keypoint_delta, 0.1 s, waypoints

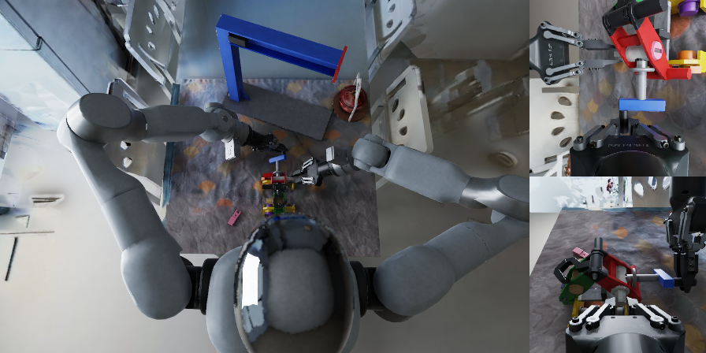R 79 1107 353, -69 72 -1, 0 1 100, 17. L 58 1100 452, 71 70 1, -70 71 -1, 13. Camera 1217, -1 95 31, 100 1 0

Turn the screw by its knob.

R500501500500499516500499483 L490491497508492501489511501
